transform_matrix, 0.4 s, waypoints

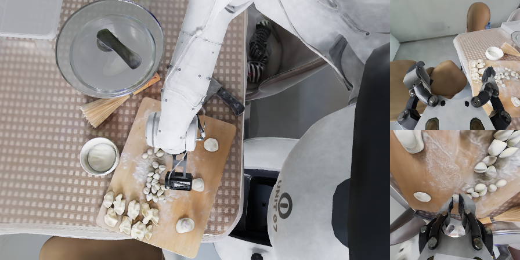R 319 -121 30, 0 0 -100, 100 8 0, 11. L 357 247 209, 96 -14 -24, -15 -99 0, 120. Camera 252 6 910, 3 -20 -98, -99 -15 0
right matrix: -0.085 0.996 -0.001 0.319 0.996 0.085 -0.004 -0.121 -0.003 -0.001 -1.000 0.030; gripper: 0.011
left matrix: 0.241 -0.149 0.959 0.357 -0.037 -0.989 -0.144 0.247 0.970 -0.001 -0.244 0.209; gripper: 0.120

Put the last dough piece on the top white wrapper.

right matrix: -0.087 0.996 -0.001 0.280 0.996 0.087 0.001 -0.127 0.002 -0.001 -1.000 0.030; gripper: 0.010
